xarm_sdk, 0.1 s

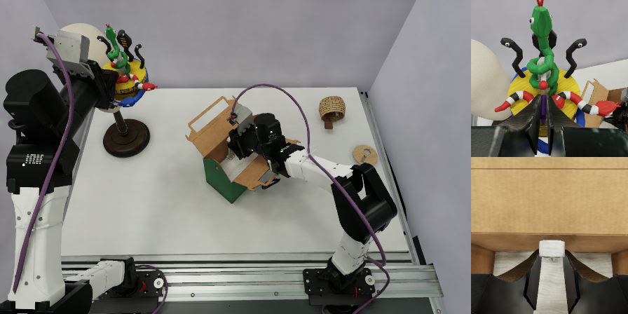R 405 -1 146, 61 67 -42, 74 -67 0, 26. L 334 253 504, 97 -25 -1, -25 -97 -2, 7. Camera -154 3 952, 53 -1 -85, -1 -100 1
right.set_servo_cartesian([405.3, -1.4, 146.4, 179.7, -65.0, 48.4])
right.set_gripper_position(226)
left.set_servo_cartesian([334.3, 253.0, 503.9, -114.5, -88.6, -79.9])
left.set_gripper_position(61)

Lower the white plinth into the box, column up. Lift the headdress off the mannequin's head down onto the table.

right.set_servo_cartesian([407.6, -2.3, 129.2, 180.8, -63.3, 47.4])
right.set_gripper_position(0)
left.set_servo_cartesian([342.6, 253.9, 498.4, -175.4, -88.8, -19.1])
left.set_gripper_position(0)
